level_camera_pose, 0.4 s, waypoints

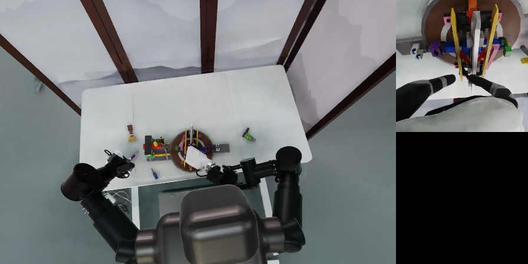R -34 1101 318, 5 85 52, -100 0 9, 17, tips -29 134 182, -35 168 191, -34 130 137, -57 133 135, -75 133 133. L -376 1210 311, 42 90 10, -67 24 71, 25, tips 47 129 181, 54 170 189, 48 129 136, 70 130 131, 89 132 128. Camera 1244, -1 93 36, 100 2 0
R491775329505585552400500509017t500500500i500500500m500500500r500500500l500500500 L406802328542590510433524571025t500500500i500500500m500500500r500500500l500500500

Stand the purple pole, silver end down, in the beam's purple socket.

R491775330505585552400500509022 L406803328542590510433524570029i500499500
